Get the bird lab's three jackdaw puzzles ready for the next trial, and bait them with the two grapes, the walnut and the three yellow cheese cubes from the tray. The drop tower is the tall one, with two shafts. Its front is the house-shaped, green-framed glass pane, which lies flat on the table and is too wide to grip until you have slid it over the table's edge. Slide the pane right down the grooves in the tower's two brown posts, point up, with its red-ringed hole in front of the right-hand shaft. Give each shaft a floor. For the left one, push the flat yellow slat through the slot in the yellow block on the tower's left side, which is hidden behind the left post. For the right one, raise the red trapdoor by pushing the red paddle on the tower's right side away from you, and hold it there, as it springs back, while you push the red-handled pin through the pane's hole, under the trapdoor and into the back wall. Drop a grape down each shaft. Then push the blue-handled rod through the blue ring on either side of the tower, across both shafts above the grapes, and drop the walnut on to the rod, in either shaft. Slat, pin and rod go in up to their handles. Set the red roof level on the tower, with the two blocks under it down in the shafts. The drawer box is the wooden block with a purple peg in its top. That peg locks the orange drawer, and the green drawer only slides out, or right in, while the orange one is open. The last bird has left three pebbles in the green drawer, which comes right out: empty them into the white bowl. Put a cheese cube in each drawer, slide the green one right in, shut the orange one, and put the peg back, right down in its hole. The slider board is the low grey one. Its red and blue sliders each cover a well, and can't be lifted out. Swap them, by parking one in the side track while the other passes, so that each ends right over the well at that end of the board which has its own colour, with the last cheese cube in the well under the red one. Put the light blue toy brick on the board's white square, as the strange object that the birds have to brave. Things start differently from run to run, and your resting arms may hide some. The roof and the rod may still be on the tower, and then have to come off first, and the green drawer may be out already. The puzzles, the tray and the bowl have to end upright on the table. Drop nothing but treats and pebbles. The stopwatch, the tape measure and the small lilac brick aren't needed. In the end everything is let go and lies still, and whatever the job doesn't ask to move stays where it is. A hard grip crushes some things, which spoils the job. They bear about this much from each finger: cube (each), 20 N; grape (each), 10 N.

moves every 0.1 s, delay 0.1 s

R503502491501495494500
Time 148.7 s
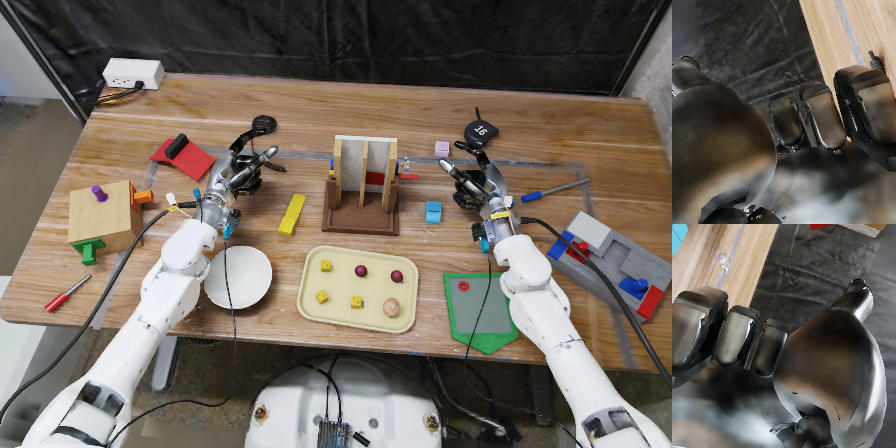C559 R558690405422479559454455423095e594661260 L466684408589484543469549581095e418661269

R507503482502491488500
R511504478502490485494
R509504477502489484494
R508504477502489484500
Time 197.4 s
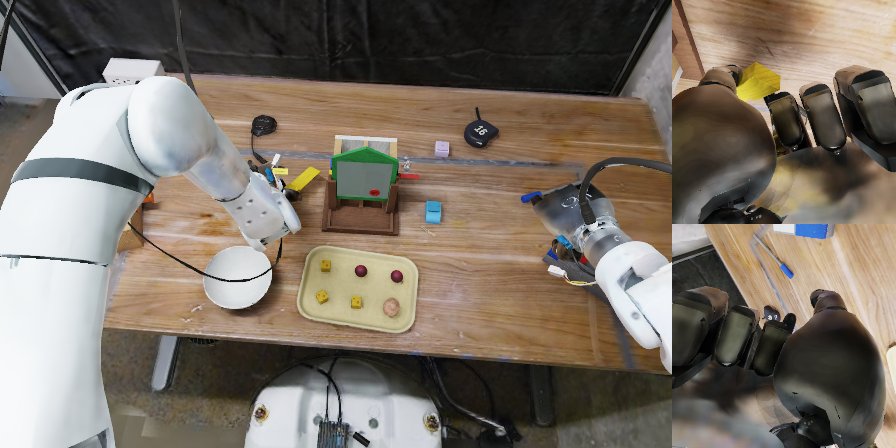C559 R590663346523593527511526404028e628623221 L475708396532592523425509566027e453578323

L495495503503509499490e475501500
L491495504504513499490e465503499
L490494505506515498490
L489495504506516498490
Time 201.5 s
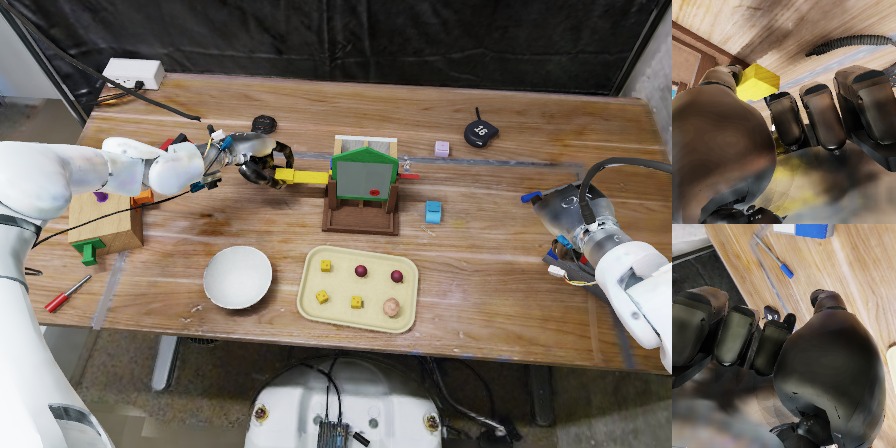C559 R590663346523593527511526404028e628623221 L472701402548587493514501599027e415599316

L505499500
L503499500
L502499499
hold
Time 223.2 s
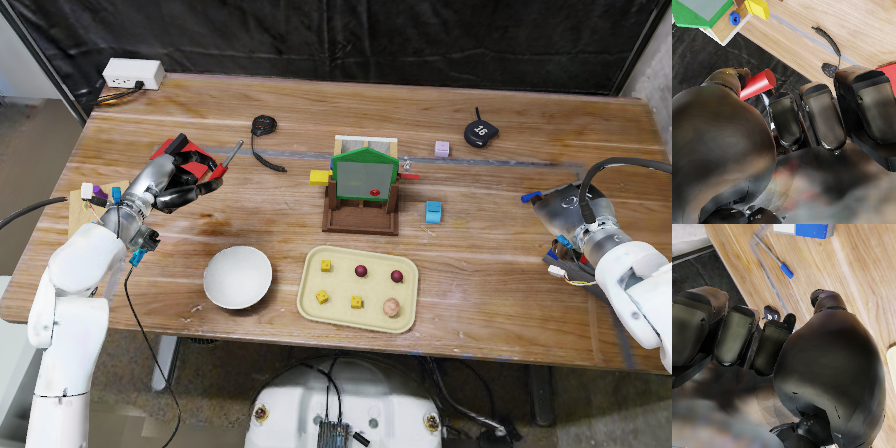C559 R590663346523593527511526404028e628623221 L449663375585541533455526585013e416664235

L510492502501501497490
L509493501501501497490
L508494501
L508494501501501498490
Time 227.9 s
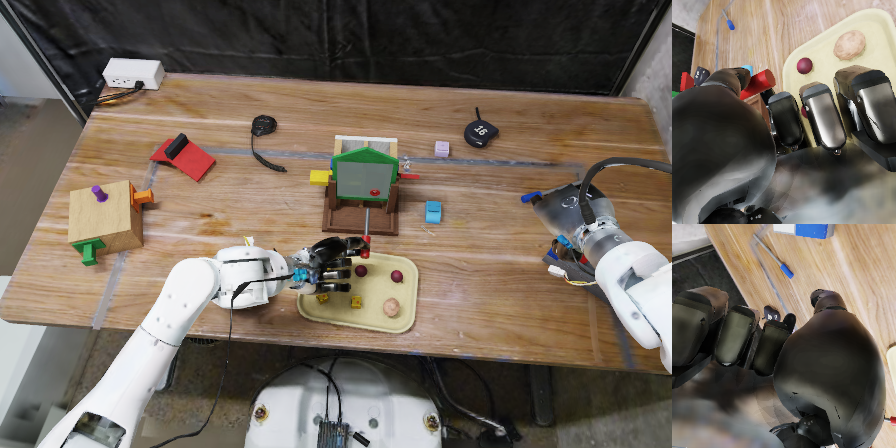C559 R590663346523593527511526404028e628623221 L515694355596509528491600501013e419664260

L509513516
L508514516
L505508509
L503506509
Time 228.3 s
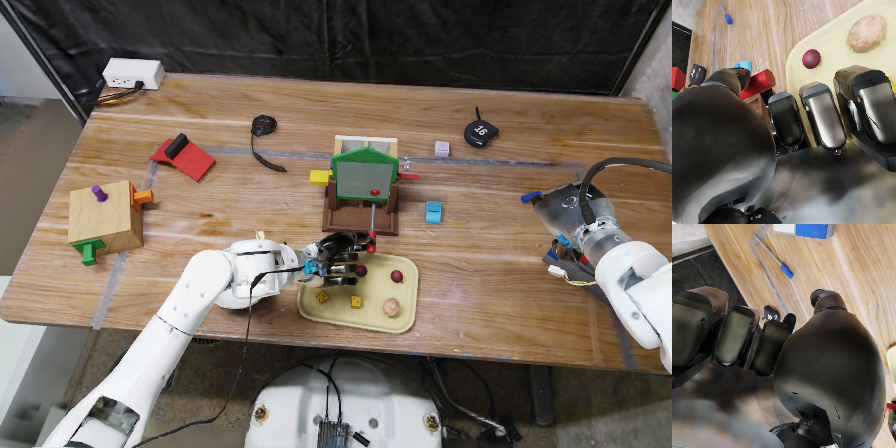C559 R590663346523593527511526404028e628623221 L518699360596509528491600501013e422664264

L501506511
L500505511
L500504510
L501504508
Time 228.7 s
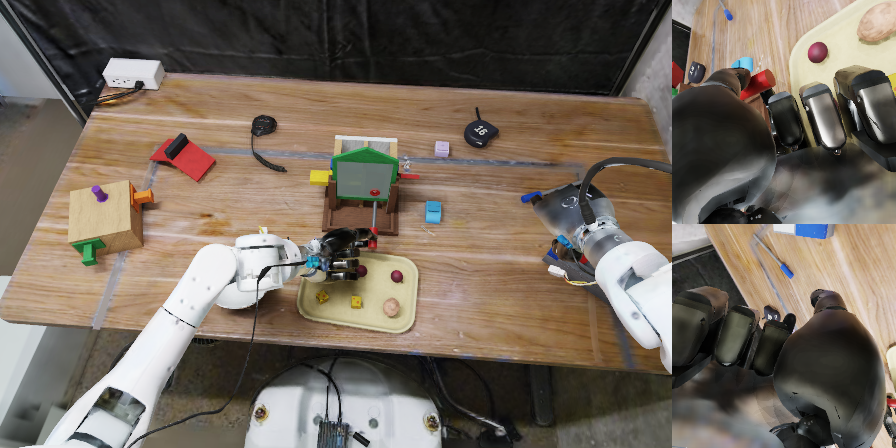C559 R590663346523593527511526404028e628623221 L519701363596509528491600500013e423663267

L501504508
L501504508
L500504508
L500502505
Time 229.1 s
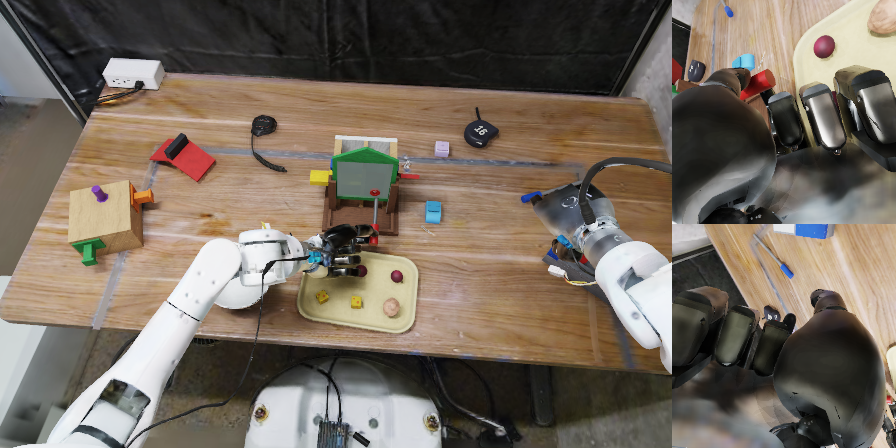C559 R590663346523593527511526404028e628623221 L520702366596509528491600500013e424663269

L500501502
hold
hold
L499501501
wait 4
R492506510501502508507
R484513520501505516507
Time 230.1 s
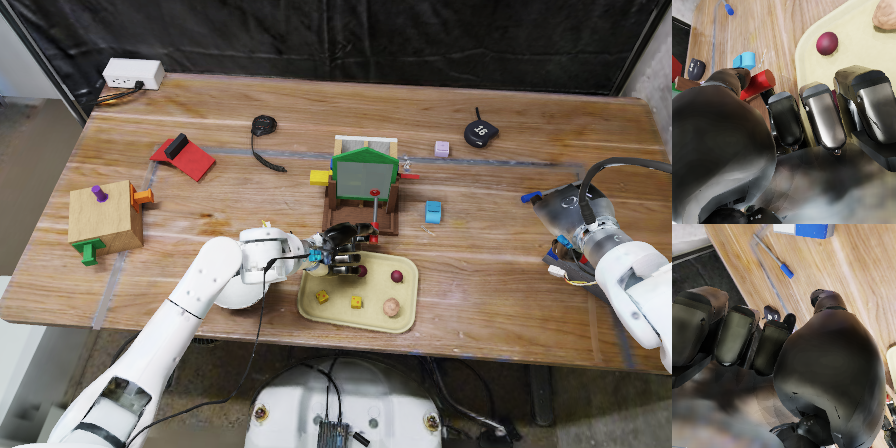C559 R589664347521594528510526404030e628624222 L520702367596509528491600500013e424663270

R482518523500506518511
R481518524500506518508
R481518525500506518510
R480518525500506519508
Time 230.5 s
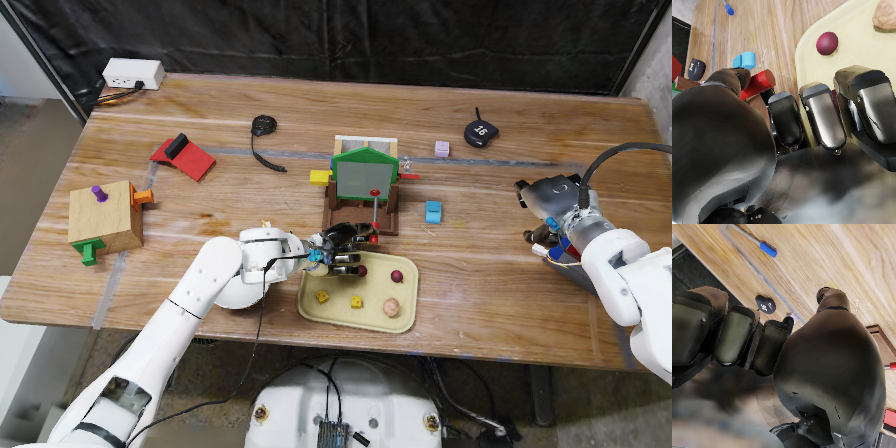C559 R582670357499596529494529404042e627628229 L520702367596509528491600500013e424663270

R480518525501506519511
R480518525501506519508
R479518524500505519510
R479517525500505519508
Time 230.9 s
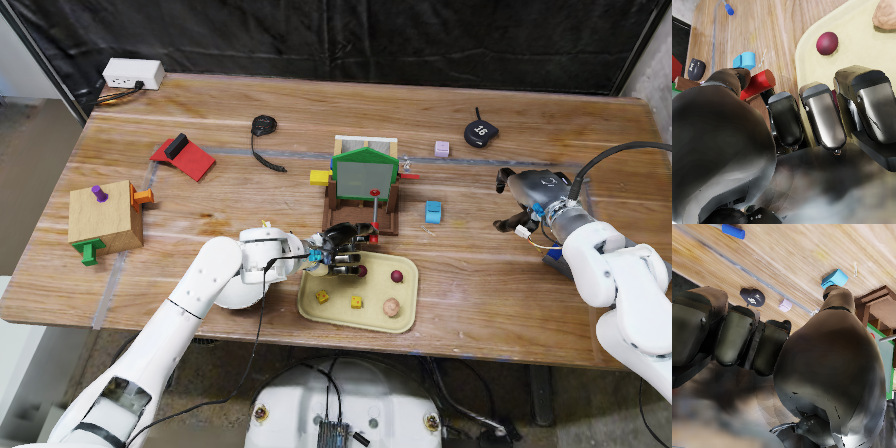C559 R575676367476592532479527406056e622638235 L520702367596509528491600500013e424663270

R480517525500506519511
R480517525500506519508
R479517525500506519510
R479517525501506519508
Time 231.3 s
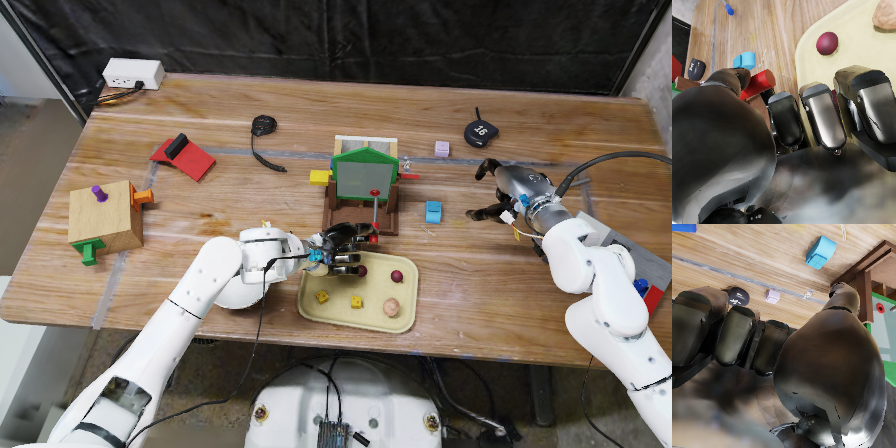C559 R567683377455582536464521409069e613650240 L520702367596509528491600500013e424663270

R479518525501506519511
R480519524500506519508
R480518524500506519510
R480518524500506518508
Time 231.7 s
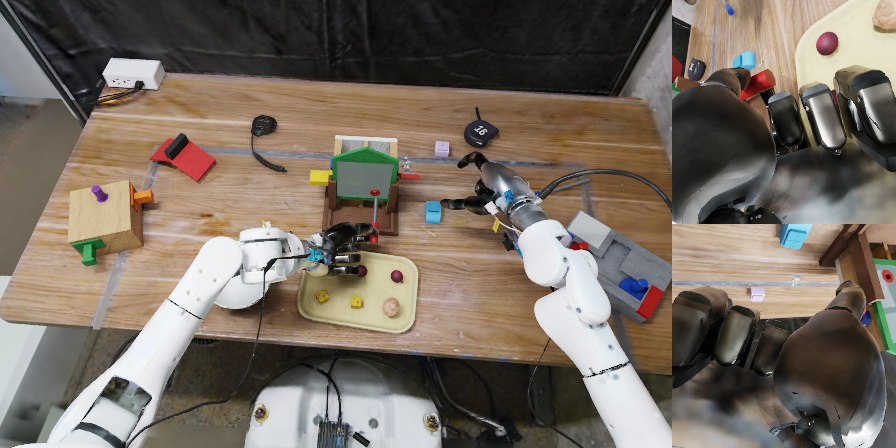C559 R560690387438566543452512413083e602660244 L520702367596509528491600500013e424663270

R488512515499503511500
R489510513500502508505
R489508515501503508505
R486510513500502508500
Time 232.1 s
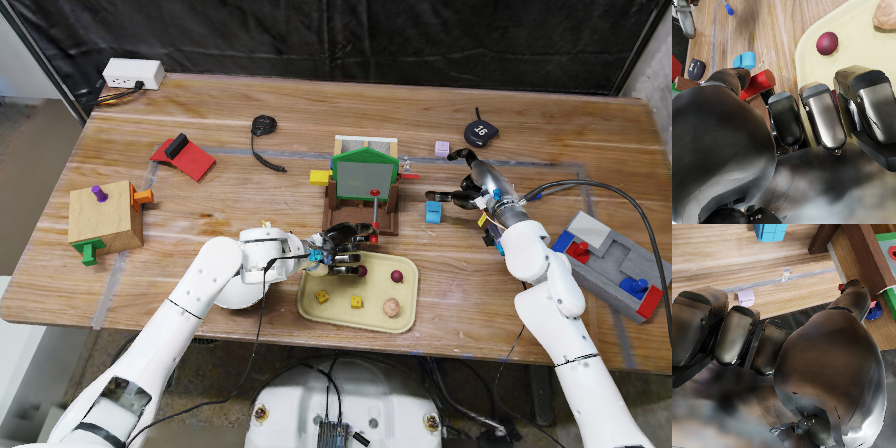C559 R555694394431554547446504416091e594664249 L520702367596509528491600500013e424663270

R490507509499501505500
R492505508
R492504507
R492504506
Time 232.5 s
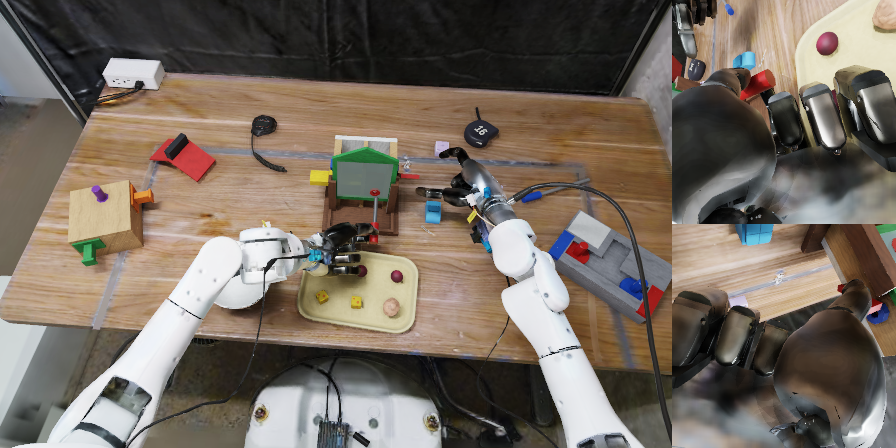C559 R551697398428550548445501417092e590665252 L520702367596509528491600500013e424663270

R493503505500500501500
R493503505
R493503505
R493503505
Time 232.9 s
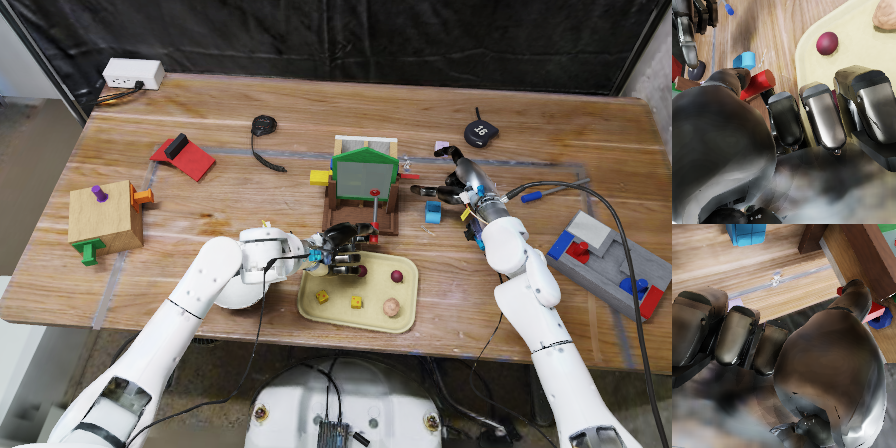C559 R549698400428550548444500417092e588665254 L520702367596509528491600500013e424663270

R495501503
R497501501
hold
hold
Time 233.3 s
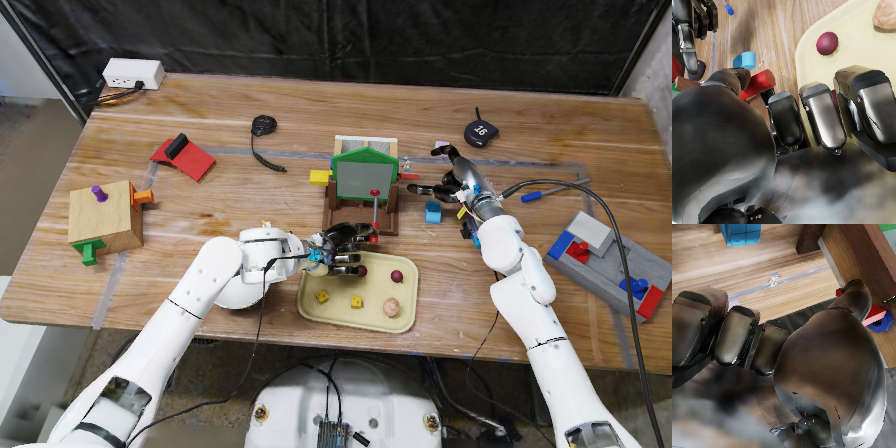C559 R548699401428550548445500417092e587665256 L520702367596509528491600500013e424663270

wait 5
R500495503 L500500502497500500490
R500490506 L500500504494500501490
R500486510 L499499507493499501490
R499484513 L499498508493499501490
R500486516 L499499507492499501490
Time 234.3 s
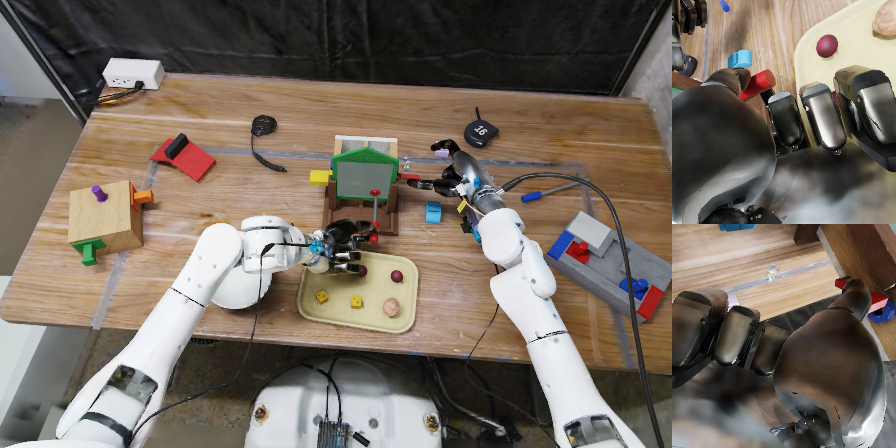C559 R548696404428550548445500417092e587665258 L520703368595512528490599492013e427662274

R500489517 L499498507493499501490
R501493518 L499498506496499501490
R501495519 L499499503e490493508
R501498519 Le486493505
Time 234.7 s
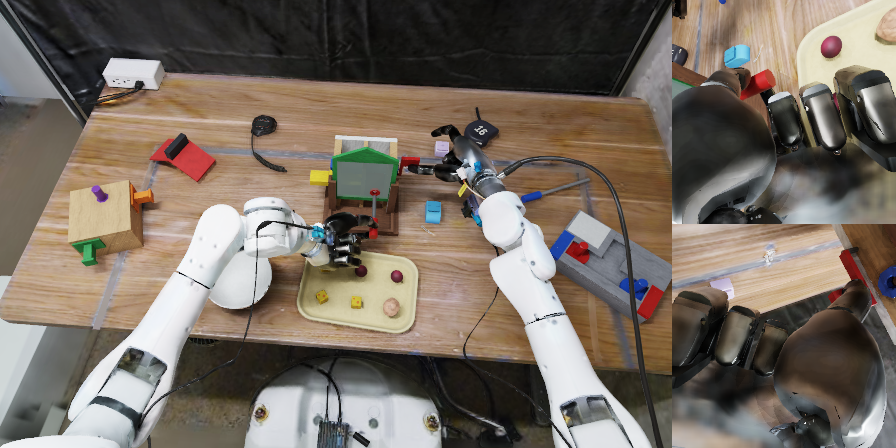C559 R548692410428550548445500417092e586663264 L520702370595515528489598483013e429660279

R500500516 L499502499
R500501512 L503499498
R500502509 L502499499
R501503508 Le490494503
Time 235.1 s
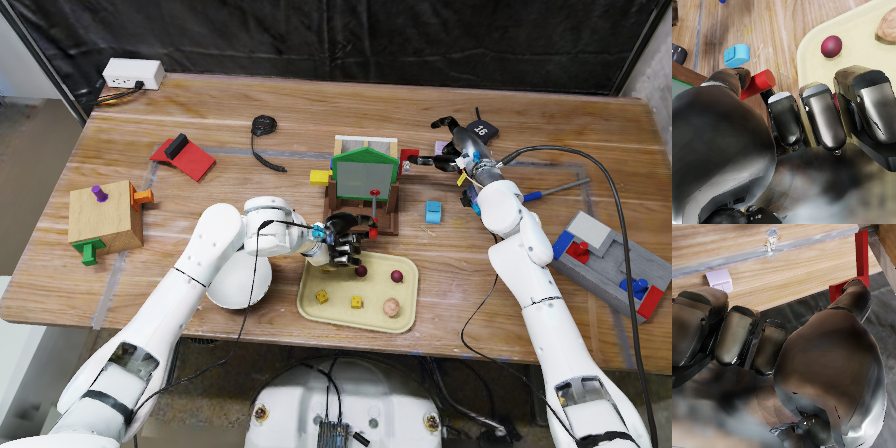C559 R548693416428550548445500417092e585662270 L520703370595516528489598483013e426659281

R501503507 Le487493504
R501502505
R500502505 L502499499
R500503506
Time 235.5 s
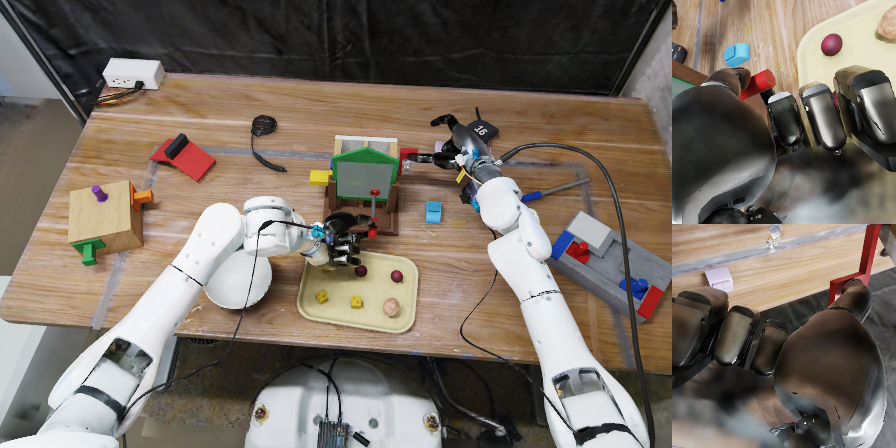C559 R549694418428550548445500417092e584661272 L519703370595516528488598484013e424657282

R500503505 Le489493504
R500502503 Le489493504
L498501500
hold
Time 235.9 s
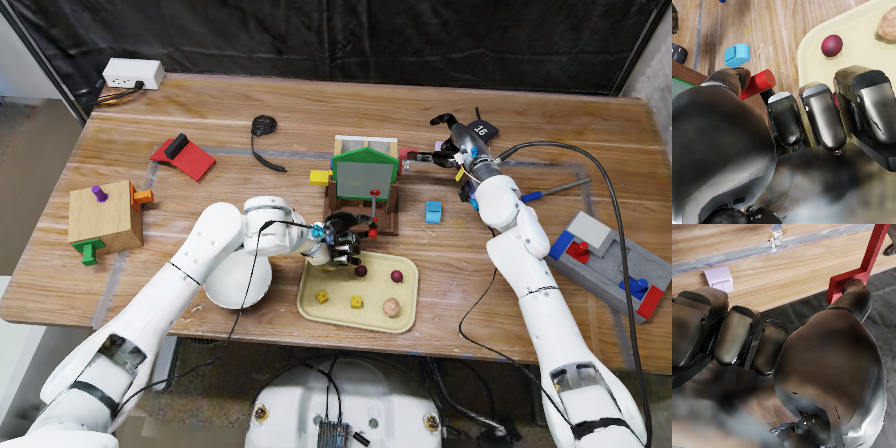C559 R549695420428550548445500417092e584660274 L519702370595516528488598484013e422656283

hold
hold
hold
hold
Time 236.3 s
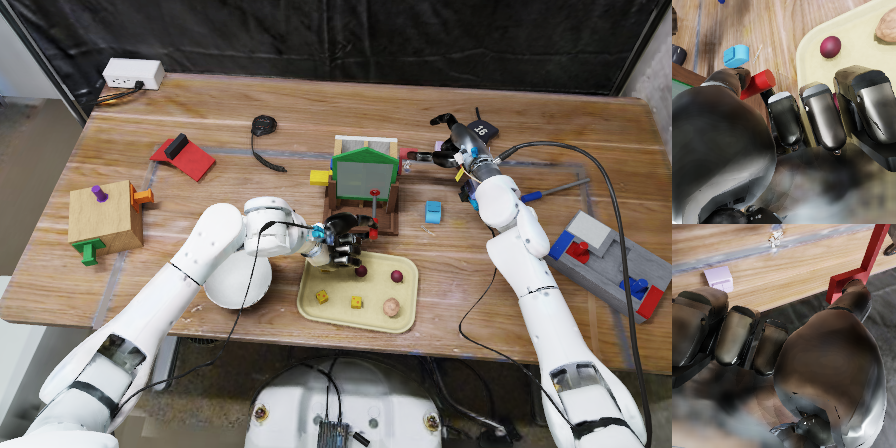C559 R549695420428550548445500417092e583660274 L519703370595516528488598483013e422656283

hold
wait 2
L500500503
L500500505
L500501507
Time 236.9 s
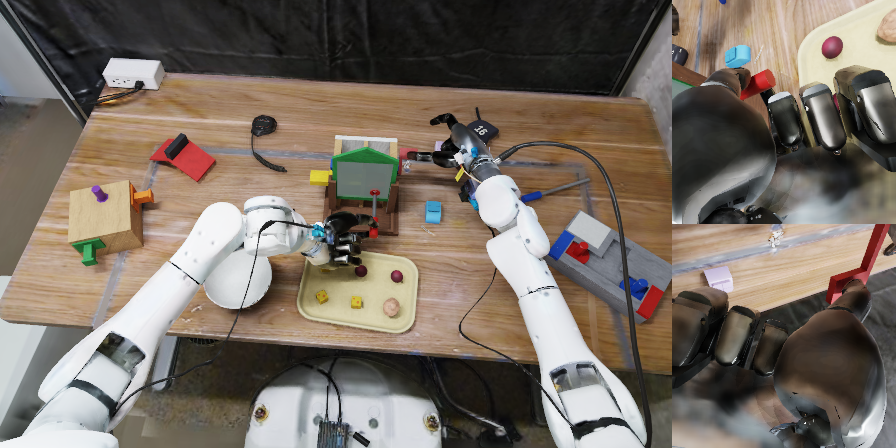C559 R549695420428550548445500417092e583660274 L520702371595516528489598484013e421655283

L501501506e497492510
L501501506e495491511
L499502508
L499501506
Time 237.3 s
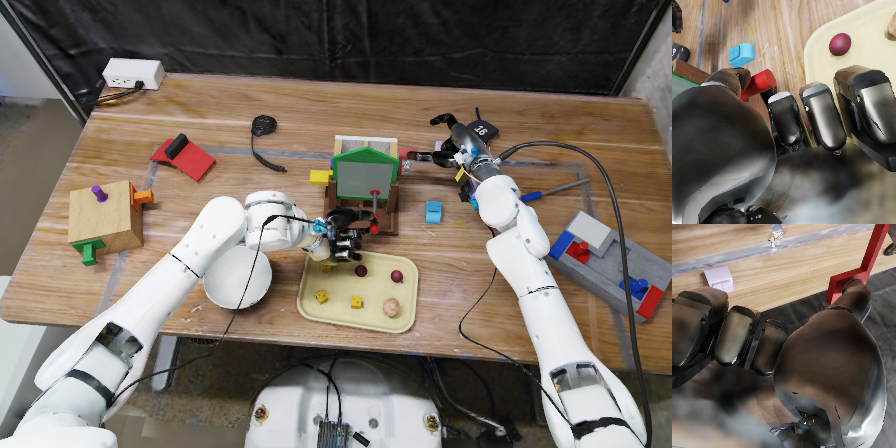C559 R549695420428550548445500417092e583660274 L520702373595516528489598484013e421653286

L499500506
L501501506
L501501508
L500500507e497492509
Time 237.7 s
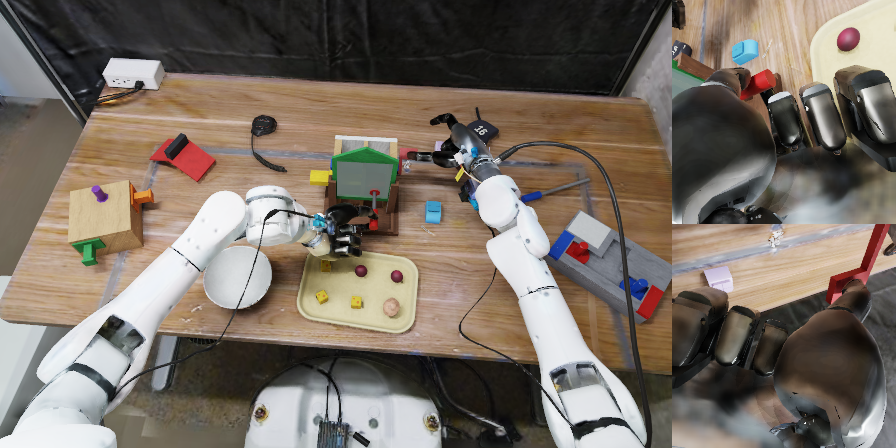C559 R549695420428550548445500417092e583660274 L520702376595516528489598484013e421652288

L500500507e496491510
L499501507
L500501508
L500501507
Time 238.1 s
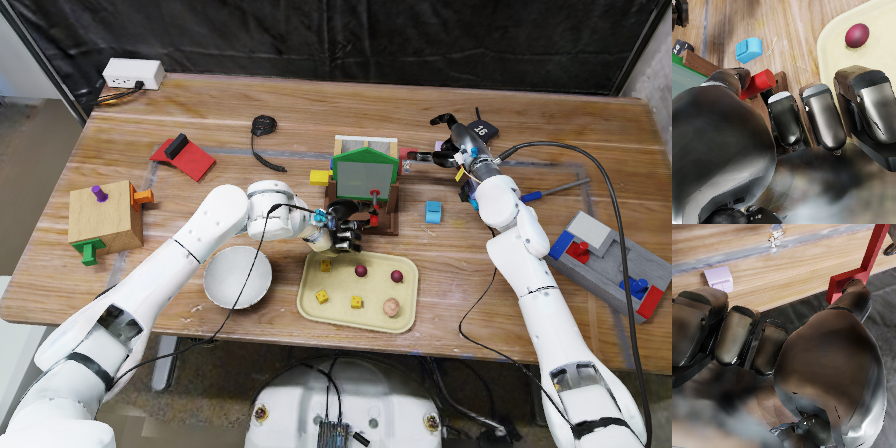C559 R549695420428550548445500417092e583660274 L520702378595516528489598483013e421649291

L500500507
L500500507
L500500508
L501501507e500493508
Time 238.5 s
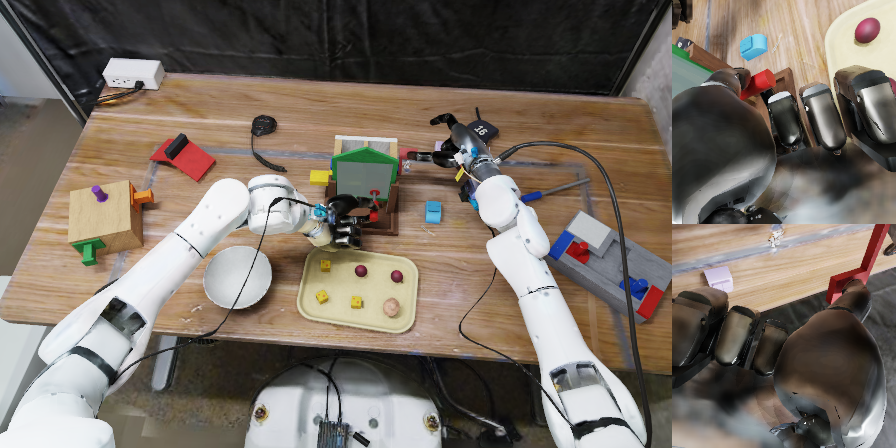C559 R549695420428550548445500417092e583660274 L520702381595516528489598483013e422648293

L501501507e500492509
L499501507
L499500508
L500500507
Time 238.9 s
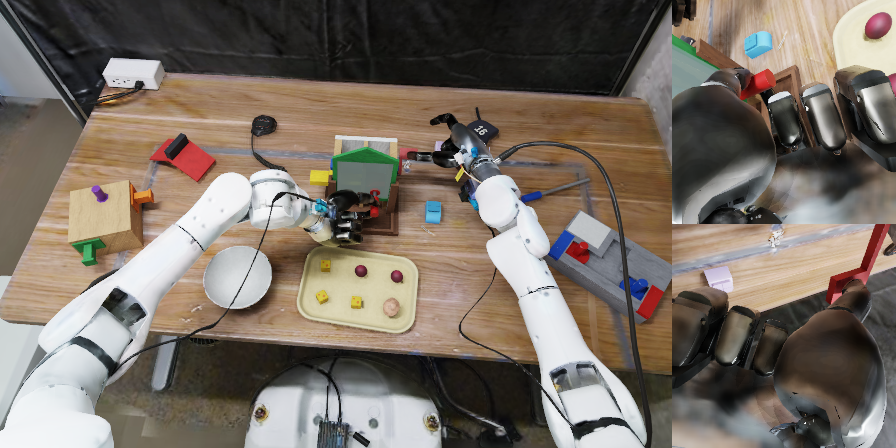C559 R549695420428550548445500417092e583660274 L520702384595516528489598484013e422646296

L501500506
L501500507
L500500508
L500500507
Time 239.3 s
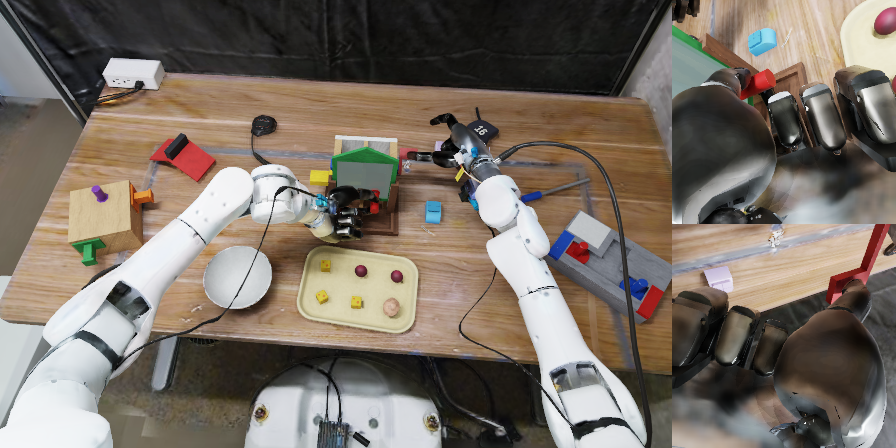C559 R549695420428550548445500417092e583660274 L521702386595516528489598483013e424645298

L500500504
hold
hold
hold
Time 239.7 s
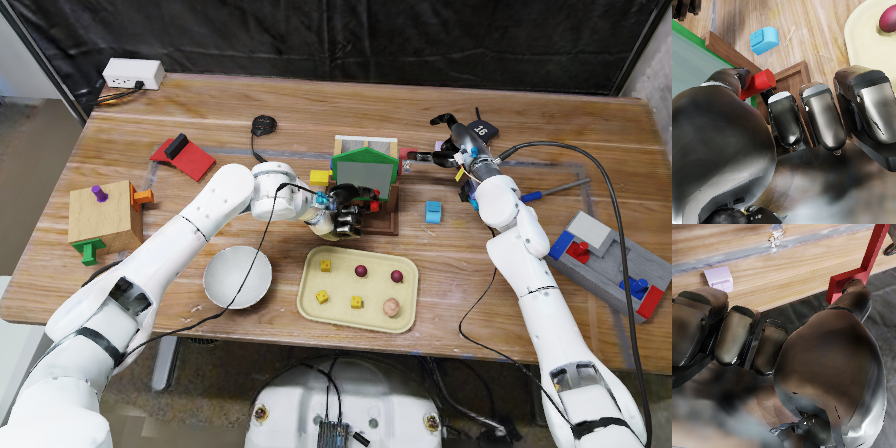C559 R549695420428550548445500417092e584660274 L521702387595516528488598483013e424644298

hold
L500500500
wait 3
R501498497
R501496494
R504493492
R507492491
R514488493
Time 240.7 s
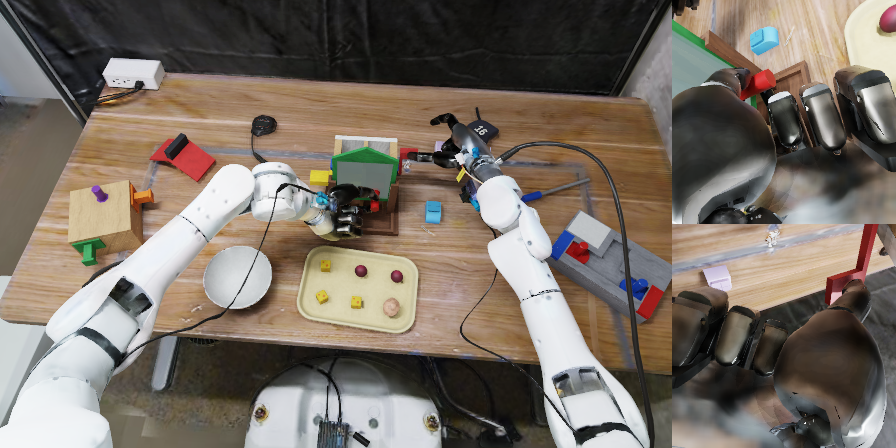C559 R549693418428550548445500417092e585661272 L521702387595516528489598483013e424644298

R520485494
R524483495
R524483495
R515490497
